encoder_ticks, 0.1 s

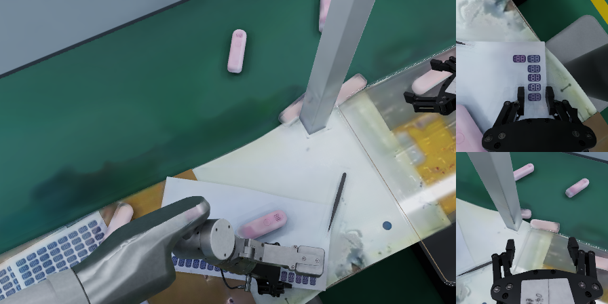R joints -22 42 55 -119 12 57 71, 363 -419 234, 75 32 -58, 40 -92 0, 70. L joints -73 21 104 -104 -34 29 -43, 210 -100 24, -32 -47 -82, -83 56 0, 28. Camera 121 56 1049, 31 -15 -94, -44 -90 0
1798,2520,2672,698,2186,2696,2853,70,1218,2287,3231,866,1662,2378,1555,28

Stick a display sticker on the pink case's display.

1798,2520,2672,698,2186,2696,2853,70,1226,2284,3237,875,1668,2371,1560,27
